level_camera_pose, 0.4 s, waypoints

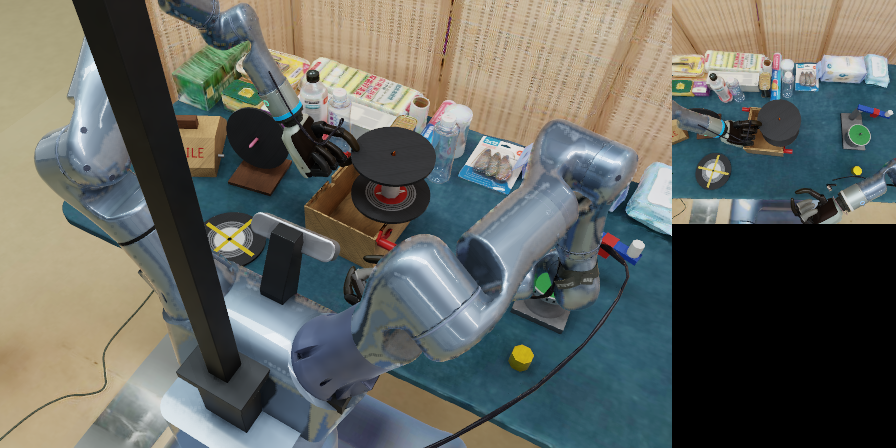R 37 730 547, -41 27 87, -78 40 -49, 18, tips -16 98 112, -35 114 138, -40 79 99, -55 78 85, -68 79 71. L 44 722 800, 99 2 -11, -1 100 3, 5, tips -8 100 108, 11 107 141, 17 79 86, 33 80 75, 51 81 70. Camera 963, 0 76 65, 100 0 0
R509683387459527587422540451018t500500500i500500500m500500500r500500500l500500500 L511680450599502489499600503005t500500500i500500500m500500500r500500500l500500500

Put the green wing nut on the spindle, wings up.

R509683387459527587422540451025t500500499i500499500 L511684450599501489499600502000
